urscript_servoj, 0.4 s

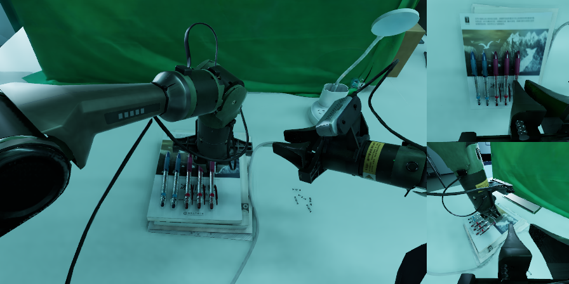R joints 14 86 -36 -67 -39 45, 336 -88 171, 58 72 -39, 78 -63 -1, 35. L joints -44 115 -90 10 63 -44, 343 45 85, 16 2 -99, 0 -100 -2, 17. Camera 5 53 518, 68 -2 -73, 2 -100 4
servoj([0.2383, 1.4976, -0.6303, -1.1730, -0.6823, 0.7859]) # right
rq_move(165) # right
servoj([-0.7653, 1.9993, -1.5706, 0.1758, 1.0989, -0.7756]) # left
rq_move(213) # left

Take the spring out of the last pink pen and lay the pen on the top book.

rq_move(164) # right
servoj([-0.6014, 1.8974, -1.4568, 0.1441, 1.0697, -0.5916]) # left
rq_move(217) # left
